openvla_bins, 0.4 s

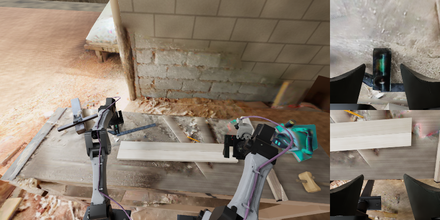R 331 208 689, 2 14 99, 100 7 -3, 86. L -364 118 1058, -15 35 92, 94 -24 25, 74. Camera 894, 3 -67 -75

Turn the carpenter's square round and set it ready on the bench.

128 128 128 128 128 128 255 128 127 128 129 128 128 99
